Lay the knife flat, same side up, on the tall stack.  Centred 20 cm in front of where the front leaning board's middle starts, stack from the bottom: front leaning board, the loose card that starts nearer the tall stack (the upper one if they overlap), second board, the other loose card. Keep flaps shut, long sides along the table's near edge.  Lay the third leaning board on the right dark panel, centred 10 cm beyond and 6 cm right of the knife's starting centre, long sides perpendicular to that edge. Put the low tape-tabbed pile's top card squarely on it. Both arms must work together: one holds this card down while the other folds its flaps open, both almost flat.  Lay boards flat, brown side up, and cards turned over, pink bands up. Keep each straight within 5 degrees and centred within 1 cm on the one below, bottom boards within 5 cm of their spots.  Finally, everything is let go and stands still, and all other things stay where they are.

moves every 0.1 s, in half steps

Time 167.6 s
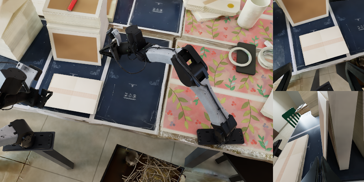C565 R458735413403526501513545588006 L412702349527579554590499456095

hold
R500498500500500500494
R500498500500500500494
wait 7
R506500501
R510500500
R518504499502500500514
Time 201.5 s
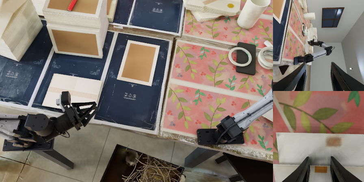C565 R691748380513597520583500445037 L465697330586499550500400497044

R487500480
R492500485
R494498489
R496498489
R495498491
R495496491
R495496491
R495496491
R495496491
R497496491
R497496491
R497496491
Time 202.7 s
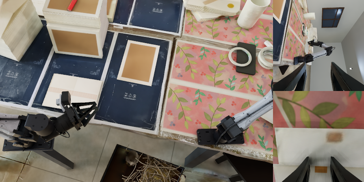C565 R690749379512597520583501445037 L465697330586499550500400497044

R497496491
R497496493
R497496493
R497496493
R497496493
R497496493
R497496493
R499496494
R499496494
R499496494
R499496494
R499498496
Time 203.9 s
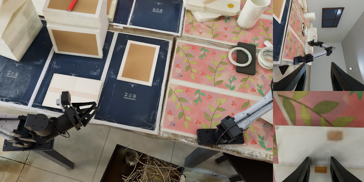C565 R689749378512597520584501446037 L465697330586499550500400497044

R501498496
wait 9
R502498500
R502496500
R500496502
R502490502
R501484504503500496500
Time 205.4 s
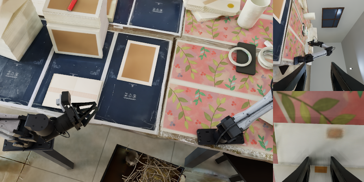C565 R689749377512598518584500446037 L465697330586499550500400497044

R503468507505500493500
R504452511508500489500
R508424515513500482500
R512396524520498477500
R516376517527498472500
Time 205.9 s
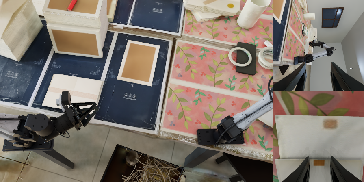C565 R688743374516597516583495445037 L465697330586499550500400497044

R511370506531498472500
R497392465529496480509
R484412435528494486509
R464430416532490491515
R451438413534486491510
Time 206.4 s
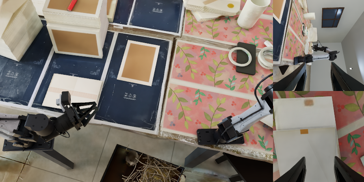C565 R684731354523595522579495439052 L465697330586499550500400497044

R433444421538484488515
R424448430539482482511
R414458444542484478516
R410466456544486476511
R418486481556502492510
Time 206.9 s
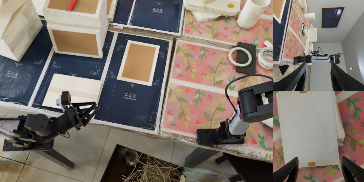C565 R663730330526590535575504434075 L465697330586499550500400497044

R433498500568516508506
R454500521584536531500
R473494530594554545500
R495482532601568552500
R506470527605580555500
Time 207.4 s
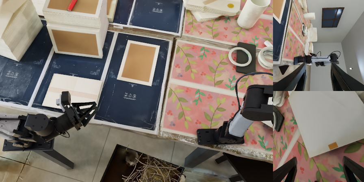C565 R648737327513574566536558427079 L465697330586499550500400497044

R524458518601584552500
R535452509598586549500
R544466503580570533500
R549480499564556520500
R548500501542536504500
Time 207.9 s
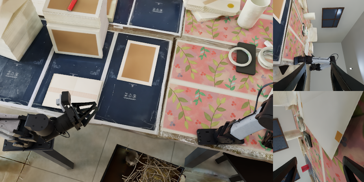C565 R647738328526545585480589459079 L465697330586499550500400497044

R546516503525524494500
R540512504516514488500
R536502505514510490500
R534488503512508488500
R534482501512508486500
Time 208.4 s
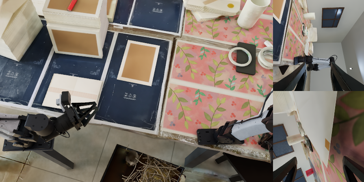C565 R648744328530542585475590464079 L465697330586499550500400497044

R534478501510506485500
R534478501510506485500
R534478501508506485500
R533478499509506483500
R528480500508504487500
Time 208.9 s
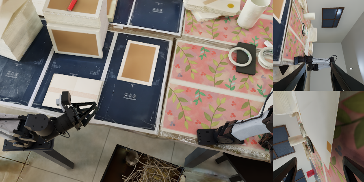C565 R650743328533540586476591467079 L465697330586499550500400497044

R524482502506504489500
R520486499504502490500
R515488496503502494500
R509494497
hold
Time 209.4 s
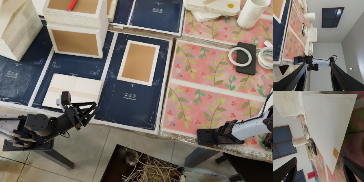C565 R653741328536536586480593469079 L465697330586499550500400497044

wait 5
R498504500
R496504497
R500506500
R504510501
R509510507
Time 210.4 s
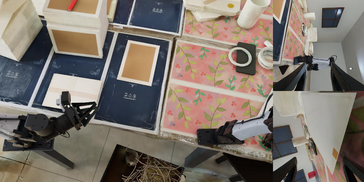C565 R653742328535536586480593469079 L465697330586499550500400497044

R512510514
R511508522
R508504526503502507500
R504500525505504507500
R505494521505504507500
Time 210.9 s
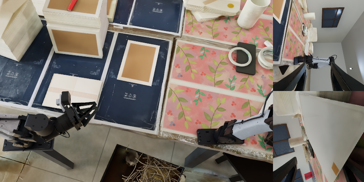C565 R657745331534538586482593467079 L465697330586499550500400497044

R500486514505504505500
R496482510505504505500
R493474503504504501483
R494468501502502498483
R494462499503502496472
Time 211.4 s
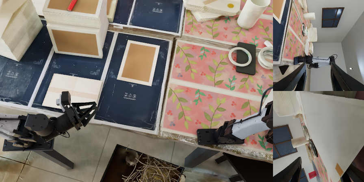C565 R655742333533537587476592470058 L465697330586499550500400497044

R501460494499502492479
R507458491498502488471
R511458492498502484480
R511460492500502484475
R511460494500502486483
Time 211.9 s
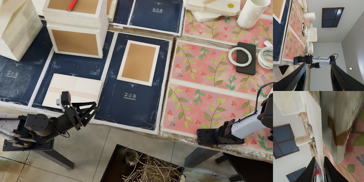C565 R655737334532535588476593472012 L465697330586499550500400497044

R511464494498502486484
R511470494498502486493
R507484493497502491500
R501496492494502497500
R501496492494502497500
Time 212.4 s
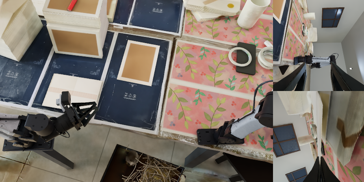C565 R656733334534532588481595473002 L465697330586499550500400497044

R501496492
R501496492494502497498
R501498494
R501500494
R501502494
R501502496
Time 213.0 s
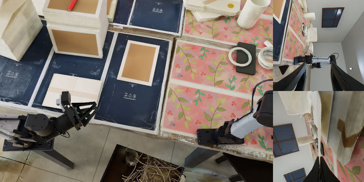C565 R656732333535533588482594472002 L465697330586499550500400497044

hold
hold
hold
hold
R500496500
R500488500
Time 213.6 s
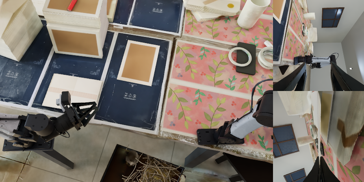C565 R656732333535533587482594472002 L465697330586499550500400497044

R504466501
R506444503498500502498
R513408510491500503498
R518380517489498504498
R519360523486498510498
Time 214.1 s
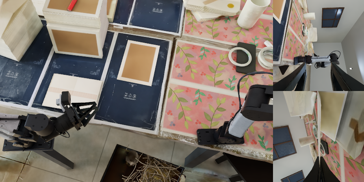C565 R658715333535541584479591465002 L465697330586499550500400497044

R516356527486498514498
R521364538488496514498
R527370547492492511498
R533396574503482507498
R540422595512474502498
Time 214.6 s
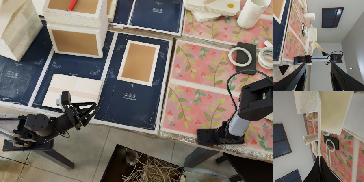C565 R663687342528549582480587455002 L465697330586499550500400497044

R523462625520466503498
R506480643526464500498
R470484655534460505498
R437496656536456514498
R404494647535452520498
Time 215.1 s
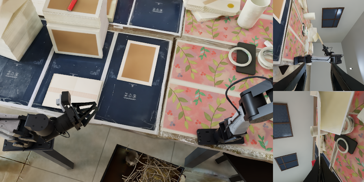C565 R665683371511537592501593463002 L465697330586499550500400497044

R386488636533450521498
R368490621529448523498
R358496610523446524498
R350506596512448524498
R347514588507448521498
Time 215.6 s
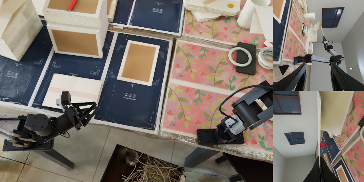C565 R642681396479522595509598480002 L465697330586499550500400497044

R343518575503450519498
R340522564502452516498
R338522550500454514498
R338522540498456512498
R338522526498458510498
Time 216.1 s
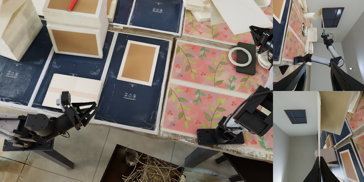C565 R610682409448516584510599488002 L465697330586499550500400497044

R337522517500460510498
R338524503498460510498
R337526493496460512498
R341530482495460509498
R342534472495460507498
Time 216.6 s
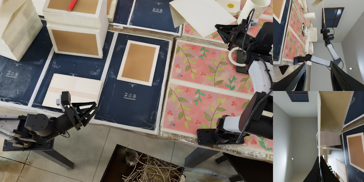C565 R576684410425510566509599494002 L465697330586499550500400497044

R346536460497460506498
R348536450497460504498
R352536437497462504498
R357532427499462504498
R365532416497462506498
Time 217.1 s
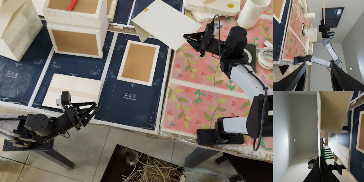C565 R545687399410506542506600500002 L465697330586499550500400497044

R373532407497462506498
R387534404495464503498
R402532404495466503498
R418532413497472504498
R430534418498474502498
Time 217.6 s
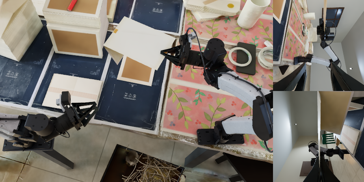C565 R523690381402501519502600502002 L465697330586499550500400497044

R437538423496476499498
R439540426496478499498
R440542428496478499498
R442550432494478497498
R454548446494482497498
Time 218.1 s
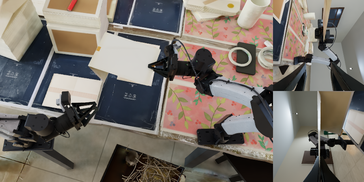C565 R512692367400498504498600504002 L465697330586499550500400497044

R466542458495486495498
R480536475495492495498
R487532482495494495498
R492532485495496493498
R492532485497496493498
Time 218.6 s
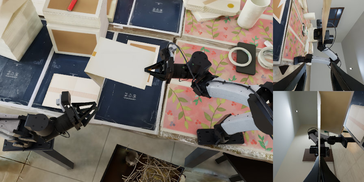C565 R509693365400497502497600502002 L465697330586499550500400497044

R492530485497496493498
R493528483497494495498
R496524489499496496498
R497516493
R499506496
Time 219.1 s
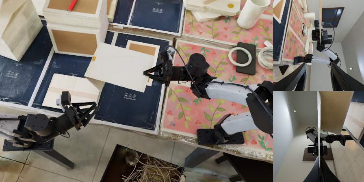C565 R508697363400500500500600500002 L465697330586499550500400497044

R499502496
hold
hold
hold
hold
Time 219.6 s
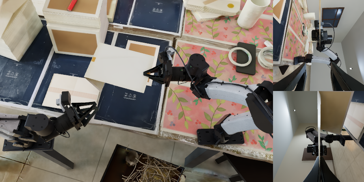C565 R508697363400500500500600501002 L465697331586499550500400497044

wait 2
L503500509
L503498517
L510498538500504500500
L516496553502506500500
L523494560502512500500
L528488557502518500500
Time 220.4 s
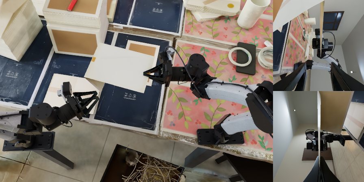C565 R508697363400500500500600501002 L465698343584500554501400498044

L531484549502520498500
L530482541502520498500
L528480531503518496500
L524482526503516496500
L521484521503512496500
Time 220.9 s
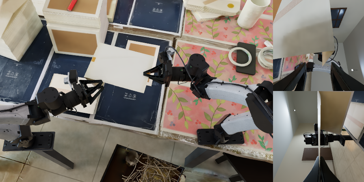C565 R508697363400500500500600501002 L469699353587501549502400499044

L519484521503510496500
L516484517503508496492
L512484512503506496492
L507484505505504497480
L506482503505504497484
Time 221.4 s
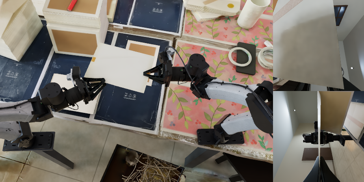C565 R508697363400500500500600501002 L471699356589501546502400499025

L505484505503502496493
L503486505
L503486505
L504488503
L502494502502500500486
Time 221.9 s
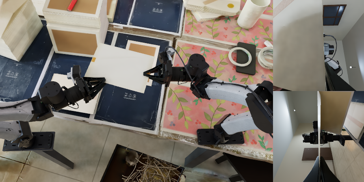C565 R508697363400500500500600501002 L471697356589500546501400498017

L502496502502500500486
L500498502502500500494
hold
hold
hold
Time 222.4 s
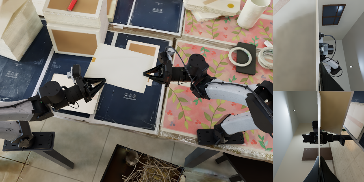C565 R508697363400500500500600501002 L472697356589499545501400497005

L500502500500500500494
L500502500500500500494
L500506500
L500506500
L500506500
L500506500
L500506500
L500506500
L500506500
L500506500
L500506498
L500506498
L500506500
L500506500
L500506498
L500504498
L498504498
L498504498
R500498500498500500514 L500504498
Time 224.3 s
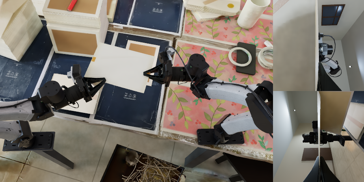C565 R508697363400500500500600502004 L472696357589498546500400497002

R500498500498500500507 L500504500
L498504500
L496498497
R500494500
R500494500
R500494500
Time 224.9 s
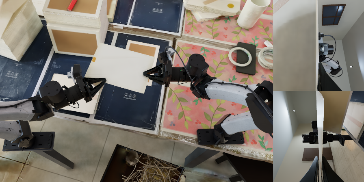C565 R508698363400501500501600500008 L472697357589499546501400497002

R502494500502500502513
R502496500502500502513
R519496497502500500516
R533500493502500500510 L500494500
R557504495500502500505 L500496500
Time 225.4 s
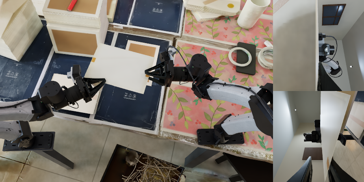C565 R511695362400498500498600502029 L471697356589499545501400497002

R574518503498504498500
R584528533497510495500
R586534556497514495500
R594546575495520495500 L502498500501500506498
R601550582495522495500 L502496500502500512498
